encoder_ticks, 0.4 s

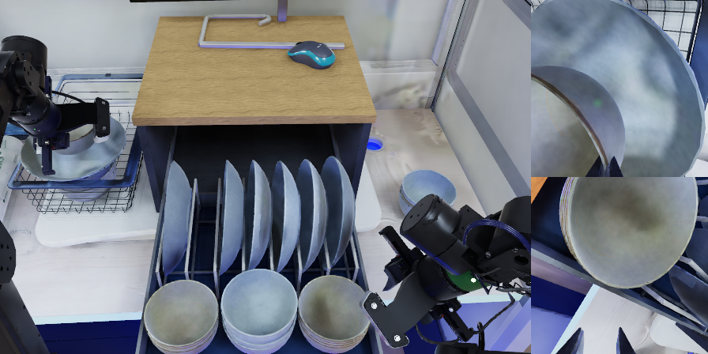R joints 58 36 54 -81 9 -71, 100 -205 146, 32 30 -90, 73 52 43, 22. L joints 5 93 100 -64 0 89, 412 330 193, 49 3 -87, -87 -7 -49, 5. Camera -255 10 741, 71 -5 -70, -6 -100 1
2709,2453,2667,1128,2152,1244,22,2105,3101,3183,1324,2048,3063,5

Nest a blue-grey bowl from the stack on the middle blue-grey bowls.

2189,2561,2659,1253,2095,1055,22,2068,3041,3297,1141,2055,3093,0
